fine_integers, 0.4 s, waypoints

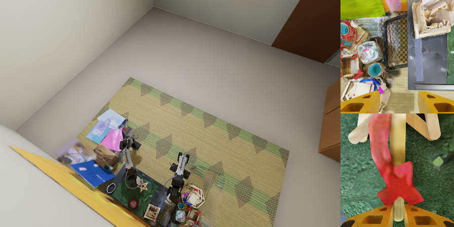R 299 -43 57, 12 2 -99, 99 -10 12, 8. L 278 361 309, 48 3 -88, 2 -100 -2, 32. Camera 327 378 1814, -42 -24 -87, -49 87 0
29931,-4306,5665,22772,20611,1623,783,27800,36053,30877,-30229,-232,-7690,3178

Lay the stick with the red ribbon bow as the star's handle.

29891,-4373,4073,22744,20759,1581,0,27822,36054,30855,-30223,-205,-7686,3182
